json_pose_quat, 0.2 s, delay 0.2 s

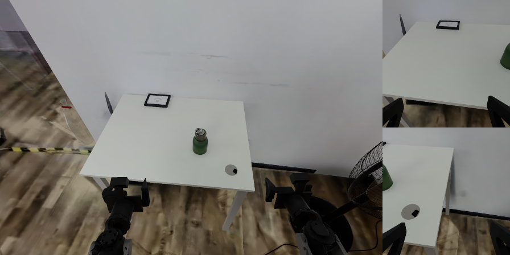R 450 -259 186, 94 -2 -35, -1 -100 1, 89. L 454 255 201, 95 1 -32, 0 -100 -2, 89. Base. Camera 154 61 798, 67 -2 -74, -4 -100 0
{"right": {"position": [0.450, -0.259, 0.186], "rotation": [0.006, 0.822, -0.004, 0.569], "gripper": 0.089}, "left": {"position": [0.454, 0.255, 0.201], "rotation": [0.011, -0.811, 0.006, -0.585], "gripper": 0.089}, "base": [0.000, 0.000, 0.000]}

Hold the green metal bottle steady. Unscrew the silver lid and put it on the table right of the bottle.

{"left": {"position": [0.454, 0.254, 0.201]}, "base": [0.018, -0.005, 0.023]}
